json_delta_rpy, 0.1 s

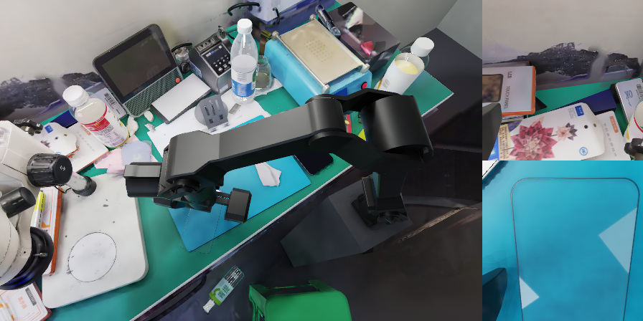R 164 28 29, 1 1 -100, -62 -79 -2, 84. L 356 305 315, 83 0 -56, -1 -100 -2, 86. Camera 1 24 595, 37 -19 -91, -44 -90 0

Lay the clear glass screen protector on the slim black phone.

{"right": {"position": {"x": 0.1, "y": 1.2, "z": -1.8}, "rotation": {"roll": -0.1, "pitch": 0.2, "yaw": 0.0}, "grip": 0.94}}
